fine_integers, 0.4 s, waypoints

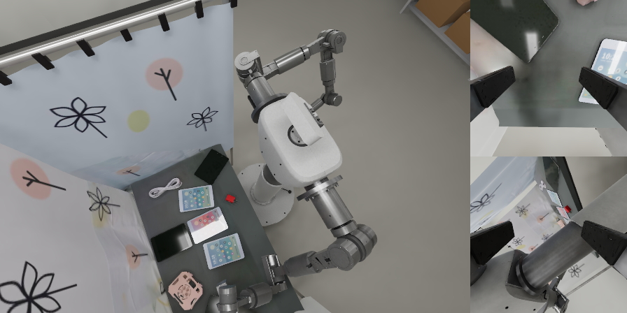R -118 -173 207, 96 21 -18, -27 56 -78, 94. L 484 431 118, 3 2 -100, -1 -100 -2, 94. Camera 346 200 1302, -14 -31 -94, -90 43 0
-11811,-17266,20747,-9581,14969,-5103,9378,48410,43085,11753,-31240,187,-432,9371

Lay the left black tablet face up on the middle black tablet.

2456,-17954,21134,-12458,13010,-9593,9383,48410,43085,11753,-31241,187,-408,9371
